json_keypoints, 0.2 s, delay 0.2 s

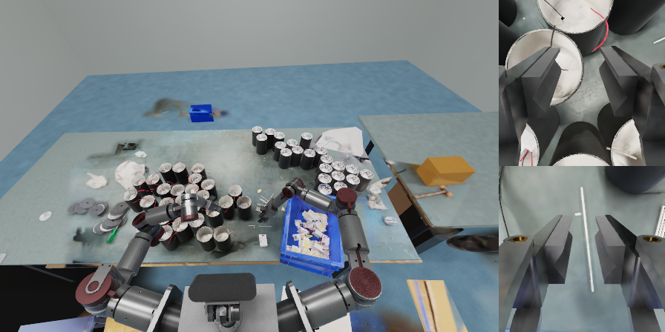R 472 -131 123, 7 37 -93, 98 -19 0, 18. L 495 126 230, 37 -20 -91, -48 -88 0, 30. Camera -110 -69 1282, 66 0 -75, -2 -100 -2
{"right": {"points": [463.8, -174.6, 234.6, 453.6, -126.9, 123.3, 491.2, -134.1, 123.4]}, "left": {"points": [450.6, 149.7, 339.1, 482.7, 104.0, 229.9, 506.8, 148.2, 230.1]}}

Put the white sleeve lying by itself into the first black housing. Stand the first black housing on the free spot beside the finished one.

{"right": {"points": [466.1, -176.6, 219.5, 454.7, -131.3, 107.3, 492.4, -137.5, 107.5]}, "left": {"points": [453.4, 148.0, 321.1, 485.8, 102.4, 212.0, 509.7, 146.1, 212.2]}}
